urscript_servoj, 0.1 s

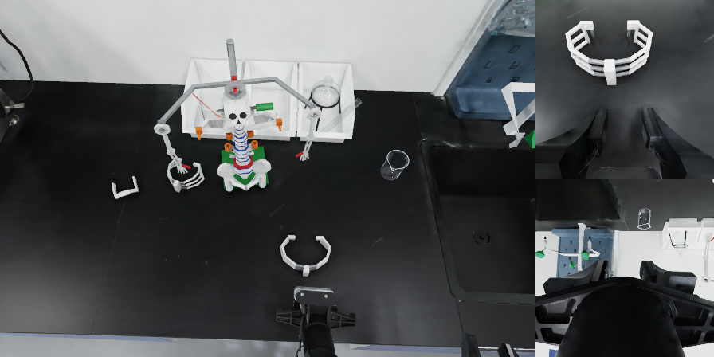R joints -12 31 -41 -1 43 -2, 201 -332 277, 88 -17 -45, 16 99 -5, 33. L joints -69 131 -90 56 48 -105, 307 -112 16, 70 -5 -71, -4 -100 3, 35. Camera 170 -13 839, 47 2 -88, 4 -100 0
servoj([-0.2023, 0.5478, -0.7091, -0.0091, 0.7427, -0.0289]) # right
rq_move(170) # right
servoj([-1.2014, 2.2812, -1.5679, 0.9696, 0.8295, -1.8269]) # left
rq_move(165) # left

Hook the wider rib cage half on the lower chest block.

servoj([-0.1797, 0.6083, -0.7210, -0.0261, 0.7527, 0.0062]) # right
rq_move(167) # right
servoj([-1.2013, 2.2328, -1.5611, 1.0082, 0.8973, -1.8337]) # left
rq_move(168) # left
